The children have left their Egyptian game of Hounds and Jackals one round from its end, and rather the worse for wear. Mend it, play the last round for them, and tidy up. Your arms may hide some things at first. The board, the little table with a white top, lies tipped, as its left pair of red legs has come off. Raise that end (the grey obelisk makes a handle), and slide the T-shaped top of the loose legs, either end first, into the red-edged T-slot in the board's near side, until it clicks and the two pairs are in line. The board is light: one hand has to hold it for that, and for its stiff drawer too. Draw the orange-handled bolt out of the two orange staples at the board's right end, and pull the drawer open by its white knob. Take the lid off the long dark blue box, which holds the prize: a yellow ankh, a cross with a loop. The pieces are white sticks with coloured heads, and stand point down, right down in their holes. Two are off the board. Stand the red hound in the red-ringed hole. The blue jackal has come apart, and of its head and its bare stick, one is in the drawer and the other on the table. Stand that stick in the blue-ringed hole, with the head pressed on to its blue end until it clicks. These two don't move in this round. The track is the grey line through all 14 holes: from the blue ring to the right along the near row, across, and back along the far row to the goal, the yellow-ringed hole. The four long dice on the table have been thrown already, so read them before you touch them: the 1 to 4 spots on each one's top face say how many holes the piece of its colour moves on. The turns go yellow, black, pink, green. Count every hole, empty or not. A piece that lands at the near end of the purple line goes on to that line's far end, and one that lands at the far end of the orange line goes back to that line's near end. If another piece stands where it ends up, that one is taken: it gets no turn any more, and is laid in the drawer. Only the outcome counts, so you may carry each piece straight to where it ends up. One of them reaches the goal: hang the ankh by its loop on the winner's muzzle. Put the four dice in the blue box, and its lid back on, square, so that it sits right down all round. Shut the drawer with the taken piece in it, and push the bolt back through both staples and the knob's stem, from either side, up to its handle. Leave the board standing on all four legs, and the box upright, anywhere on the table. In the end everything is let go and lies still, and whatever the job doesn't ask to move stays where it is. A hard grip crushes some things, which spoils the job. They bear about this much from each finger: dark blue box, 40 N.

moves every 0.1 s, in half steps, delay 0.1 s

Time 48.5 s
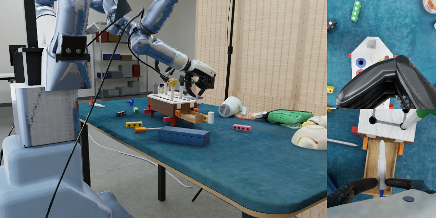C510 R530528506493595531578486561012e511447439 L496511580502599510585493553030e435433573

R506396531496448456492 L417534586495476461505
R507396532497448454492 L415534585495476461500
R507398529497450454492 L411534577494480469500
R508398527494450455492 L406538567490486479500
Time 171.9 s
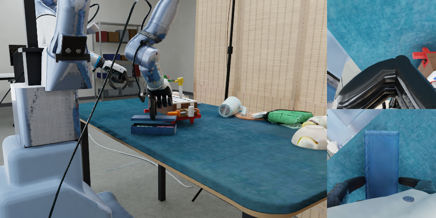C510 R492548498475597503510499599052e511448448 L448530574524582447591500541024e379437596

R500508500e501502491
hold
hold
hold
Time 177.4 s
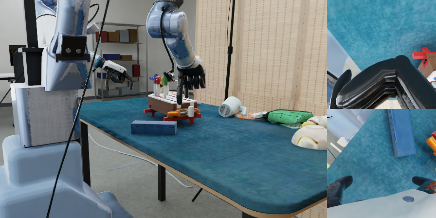C510 R516528475473595513528495596095e510427429 L448530574524582447591500541095e379437596

hold
hold
hold
hold
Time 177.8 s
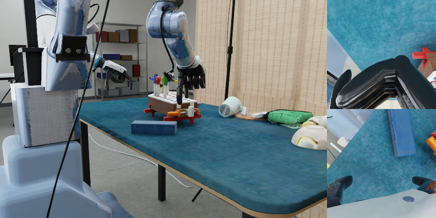C510 R516528475473595513528495596095e510427429 L448530574524582447591500541095e379437596

done
